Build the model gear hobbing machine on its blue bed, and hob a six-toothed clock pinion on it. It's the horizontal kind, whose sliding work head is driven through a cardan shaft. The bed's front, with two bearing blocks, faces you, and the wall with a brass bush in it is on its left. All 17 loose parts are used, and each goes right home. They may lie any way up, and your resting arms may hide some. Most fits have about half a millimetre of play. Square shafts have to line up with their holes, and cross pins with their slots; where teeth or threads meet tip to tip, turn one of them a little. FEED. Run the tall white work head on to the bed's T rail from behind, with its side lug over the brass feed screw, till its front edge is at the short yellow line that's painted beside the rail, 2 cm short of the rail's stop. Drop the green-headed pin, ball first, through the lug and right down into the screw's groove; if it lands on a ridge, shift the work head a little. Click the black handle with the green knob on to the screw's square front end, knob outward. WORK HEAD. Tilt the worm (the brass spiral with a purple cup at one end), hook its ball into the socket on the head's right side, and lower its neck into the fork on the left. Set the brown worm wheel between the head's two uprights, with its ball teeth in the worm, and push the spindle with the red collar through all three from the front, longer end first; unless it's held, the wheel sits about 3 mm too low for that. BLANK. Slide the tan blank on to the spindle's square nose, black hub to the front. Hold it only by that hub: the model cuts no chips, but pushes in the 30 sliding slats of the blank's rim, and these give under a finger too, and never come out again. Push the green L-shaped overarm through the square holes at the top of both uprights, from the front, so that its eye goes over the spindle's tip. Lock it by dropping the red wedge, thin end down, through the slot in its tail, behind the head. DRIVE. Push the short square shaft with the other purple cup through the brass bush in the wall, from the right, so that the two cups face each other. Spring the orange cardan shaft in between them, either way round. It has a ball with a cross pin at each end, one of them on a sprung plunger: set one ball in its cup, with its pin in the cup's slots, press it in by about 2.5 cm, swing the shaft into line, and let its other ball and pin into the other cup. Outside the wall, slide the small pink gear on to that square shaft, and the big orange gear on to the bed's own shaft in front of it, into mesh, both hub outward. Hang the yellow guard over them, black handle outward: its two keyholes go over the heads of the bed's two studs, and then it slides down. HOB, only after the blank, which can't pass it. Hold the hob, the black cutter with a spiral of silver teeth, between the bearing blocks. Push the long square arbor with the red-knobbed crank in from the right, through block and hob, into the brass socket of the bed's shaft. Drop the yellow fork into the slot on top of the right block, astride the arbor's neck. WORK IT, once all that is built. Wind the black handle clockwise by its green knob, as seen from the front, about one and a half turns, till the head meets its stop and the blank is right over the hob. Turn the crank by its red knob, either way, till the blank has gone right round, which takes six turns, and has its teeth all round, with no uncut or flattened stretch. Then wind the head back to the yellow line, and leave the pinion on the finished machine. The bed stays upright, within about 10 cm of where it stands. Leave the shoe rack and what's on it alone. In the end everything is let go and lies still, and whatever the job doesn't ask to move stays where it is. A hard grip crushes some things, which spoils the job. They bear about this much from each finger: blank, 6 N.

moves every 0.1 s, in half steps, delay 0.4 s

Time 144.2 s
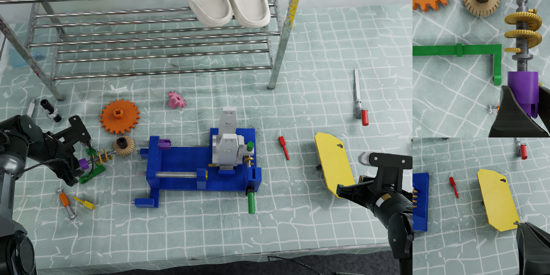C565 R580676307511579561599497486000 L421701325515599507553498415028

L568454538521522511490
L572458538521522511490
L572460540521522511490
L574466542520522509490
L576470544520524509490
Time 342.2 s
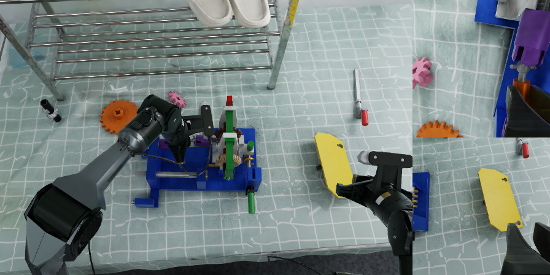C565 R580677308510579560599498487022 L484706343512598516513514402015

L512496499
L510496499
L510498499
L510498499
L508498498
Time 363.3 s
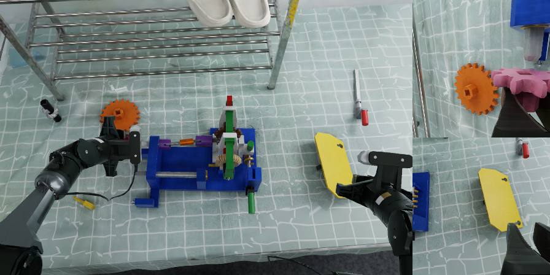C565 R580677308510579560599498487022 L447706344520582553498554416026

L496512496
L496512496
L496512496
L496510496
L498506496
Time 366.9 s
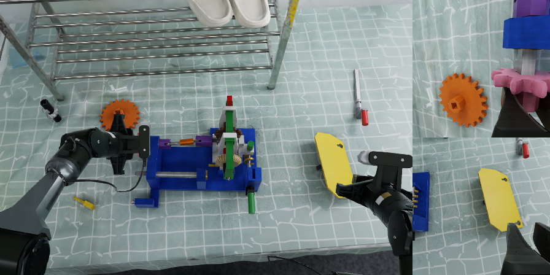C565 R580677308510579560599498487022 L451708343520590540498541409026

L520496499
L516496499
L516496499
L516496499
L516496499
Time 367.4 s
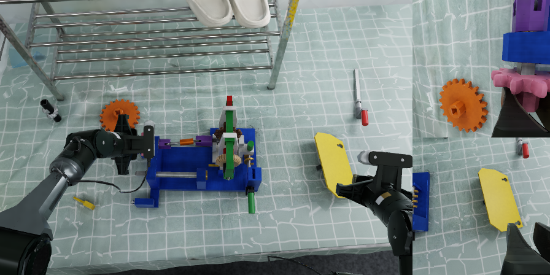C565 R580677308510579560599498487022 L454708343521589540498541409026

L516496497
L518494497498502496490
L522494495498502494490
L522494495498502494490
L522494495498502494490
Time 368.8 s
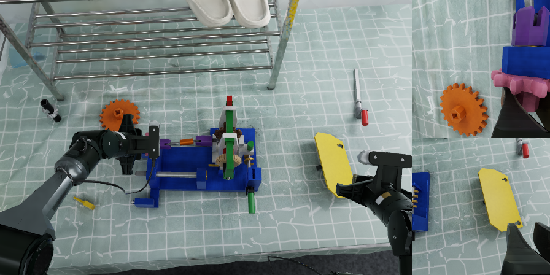C565 R580677308510579560599498487022 L457708343520589540497541409026

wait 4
L500500498500500500518
L504500498500500500518
L504500498500500500514
hold
hold
hold
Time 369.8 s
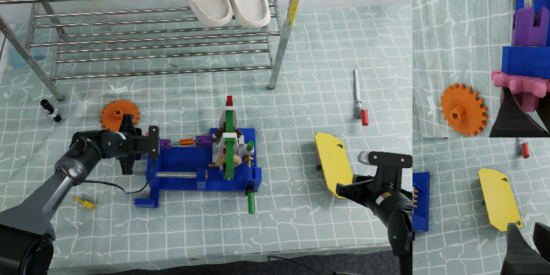C565 R580677308510579560599498487022 L457708343521589540497541409034

L485472485500494502500
L469442472500488504500
L461448482508476508500
L460466498515466511500
L463484518522460507500
L468488528528460501500
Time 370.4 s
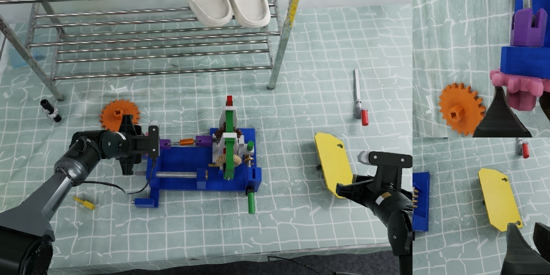C565 R580677308510579560599498487022 L456706341520590539499540408042

L470486542532462492500
L469486550533464486500
L471486555535470480500
L473488553533474474500
L471492551532478470500
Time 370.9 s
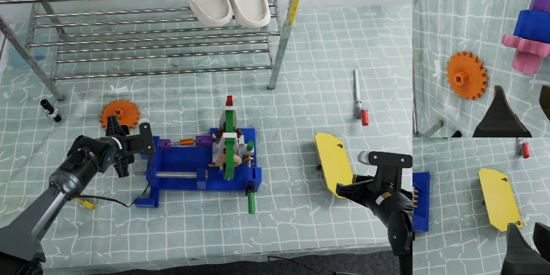C565 R580677308510579560599498487022 L448702342504586550518549415042

L473494549530480468500
L474494545530482464500
L474492539528482459500
L474494535526484457500
L476494531522490457500
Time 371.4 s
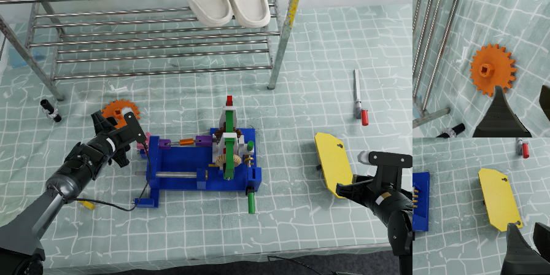C565 R580677308510579560599498487022 L443701351504573568543560432042

L481498525520494455500
L485502523519496453500
L489508519515500453500
L489512517513502451500
L491518516509504450500
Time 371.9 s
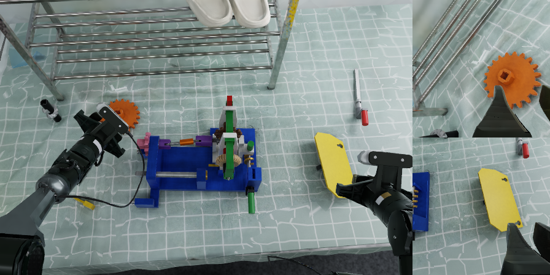C565 R580677308510579560599498487022 L436701358512559580567555450042

L491524518507506452500
L493530514504508456500
L493528512502510462500
L495518510504508470500
L497506510505508478500
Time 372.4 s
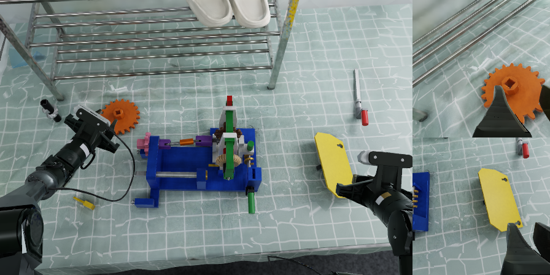C565 R580677308510579560599498487022 L432705362527547584583533455042

L498502506505506482500
L498502506505506482500
L498502504503506482500
L498502504503506482500
L496502504503506482500
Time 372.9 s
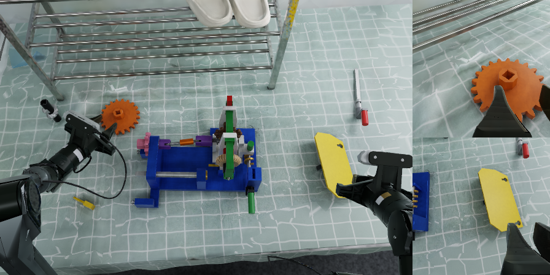C565 R580677308510579560599498487022 L431712363539542582587513452042

L496502504503504484500
L498498504505504488500
L500492504504504494500
L500488504506502496500
L500488504506502496500
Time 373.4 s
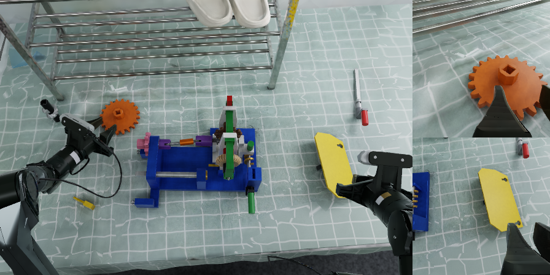C565 R580677308510579560599498487022 L430716363545538581587502450042

L500488504506502498500
L500488504506502498500
L500490504
L500494502
hold
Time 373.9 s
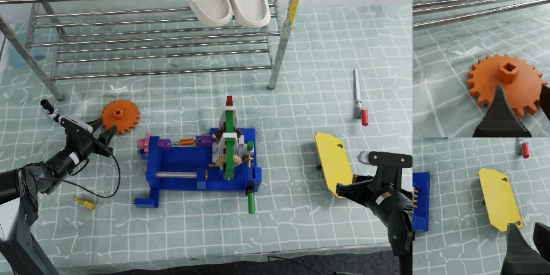C565 R580677308510579560599498487022 L430716362547537580586499450042

hold
hold
L507510516500500502494
L514518531500498504494
L513518527
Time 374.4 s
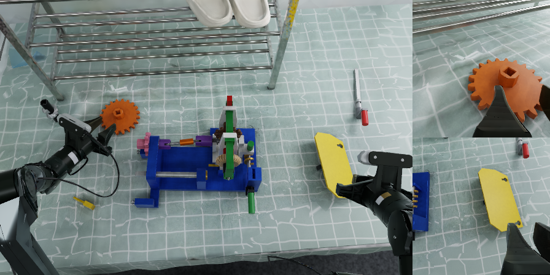C565 R580677308510579560599498487022 L430715363548535581586500449042

L515518527
L514518529
L510516529
L511514525
L511514521
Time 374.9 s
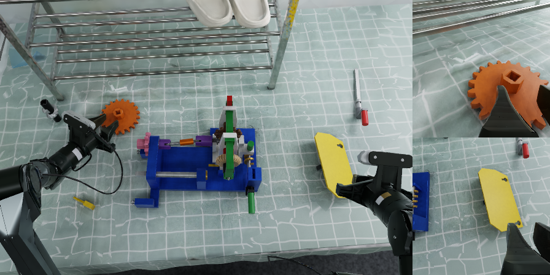C565 R580677308510579560599498487022 L432717366548534581586501449037

L509512519
L509512517496496498500
L509512515
L505510512
L506506506498498498500
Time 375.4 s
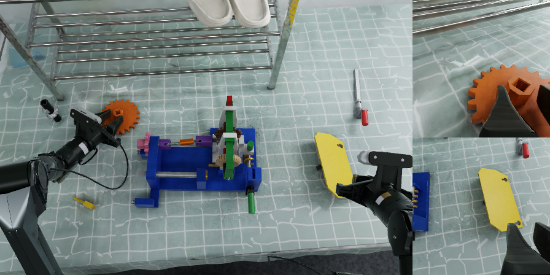C565 R580677308510579560599498487022 L434719371547534581586502449037

L504502502498500498500
L504500500
L504498500
hold
L504500500
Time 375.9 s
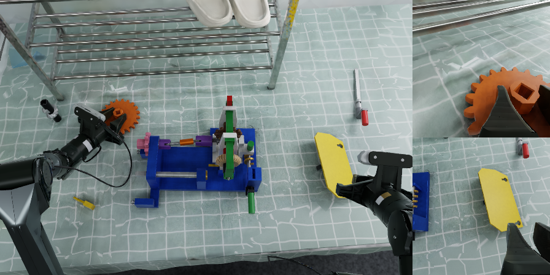C565 R580677308510579560599498487022 L436720373548534581586501449037

hold
L504500500
hold
L502500500500500500463
L502500500500500500463
L500500500500500500475
L500500500500500500475
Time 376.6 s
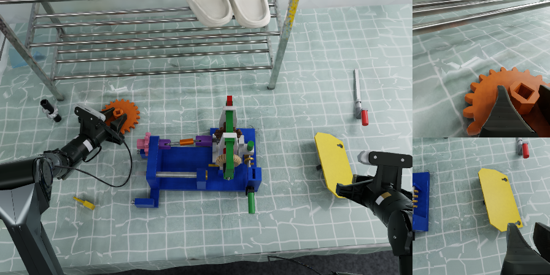C565 R580677308510579560599498487022 L436720374548534581586500449037

L500500502500500500475
hold
L500458498498496502490
L502416496496492504490
L498404496494476502490
L496408494494464498490
L493436482486456493490
L489454473483454489490
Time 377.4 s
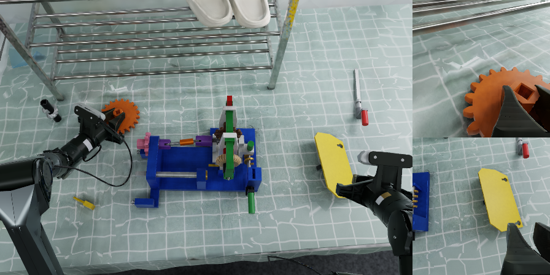C565 R580677308510579560599498487022 L435718374546536581587500450026

L488470467479456485490
L486480467477458481490
L486488467475462477490
L486492465475464475490
L490494467477464475490
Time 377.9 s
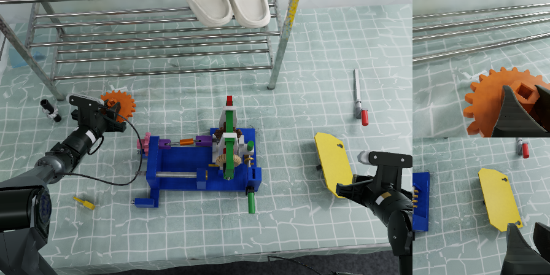C565 R580677308510579560599498487022 L435704371526543586596497472026

L494492470477466475490
L496494470477466473490
L494494470477466473490
L495492472479468473490
L499490472479468473490
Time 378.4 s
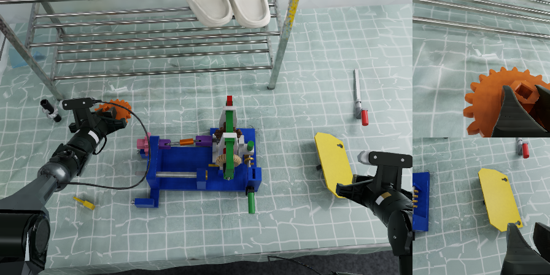C565 R580677308510579560599498487022 L433703365511556582598481501026

L501488472480468471490
L504488470479466473490
L504488468479466473490
L504490468479466473490
L504488466479468477490
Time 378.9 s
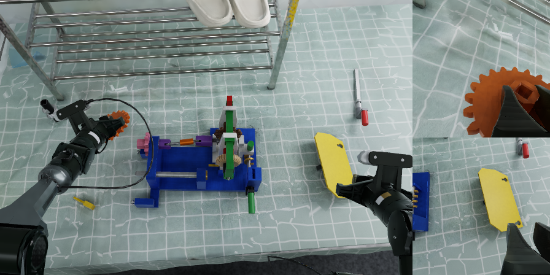C565 R580677308510579560599498487022 L432705358503570571590467528026

L506488464479468475490
L508488462479466475490
L508488460479466477490
L510490458477466477490
L512490457477466477490
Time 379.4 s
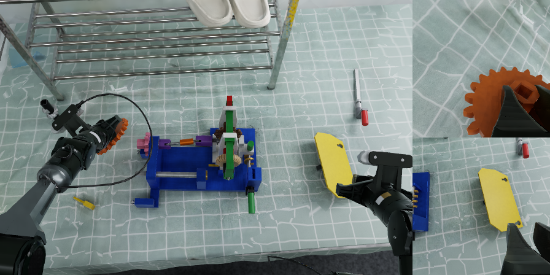C565 R580677308510579560599498487022 L432706350500581559573460555026

L513490453475466477490
L511490450475466477490
L511490448475466477490
L513490449473468477490
L515492449471468474490
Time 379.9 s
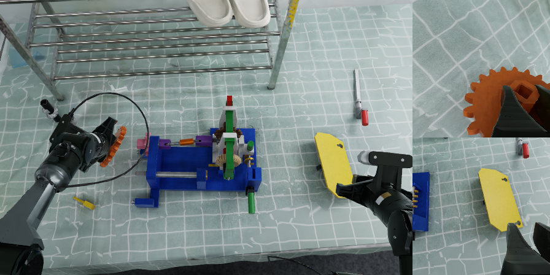C565 R580677308510579560599498487022 L434706342501590543551462577026

L515494449471470474490
L513502449471474472490
L511508450471478472490
L512508459474480469490
L514510461474482465490
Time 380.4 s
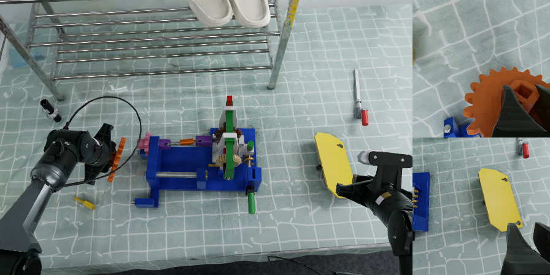C565 R580677308510579560599498487022 L437706331507596525527474593026

L522510469480486471490
L527510475485492479490
L529508482489496487490
L525508483490498491490
L523508483490498491490
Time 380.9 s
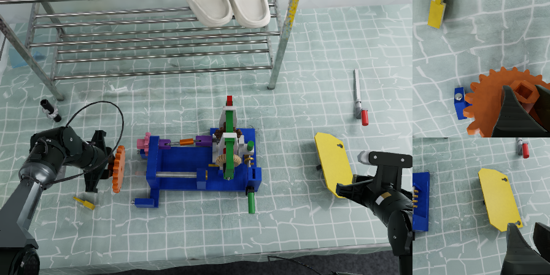C565 R580677308510579560599498487022 L439706324524596513506485599026

L523506483490498491490
L523506483490498491490
L521506483490498491490
L515508485492498494490
L509508484492500496490
